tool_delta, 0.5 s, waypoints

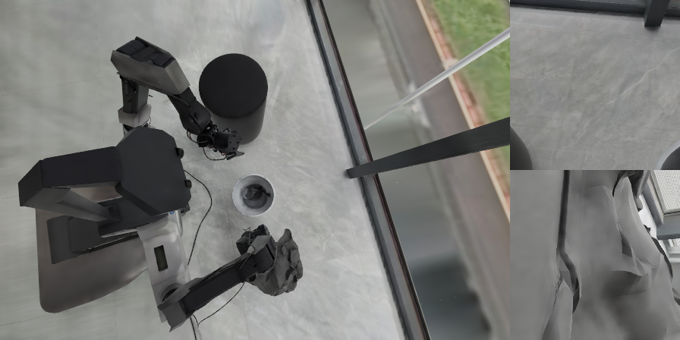R 57 970 -301, 50 49 -71, 25 -87 -42, 21. L -62 702 215, 50 86 14, 31 -2 -95, 60. Camera 1205, 0 99 17, 100 0 0

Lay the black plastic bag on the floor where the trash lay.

R465387555516477512496 L443547595501498503501
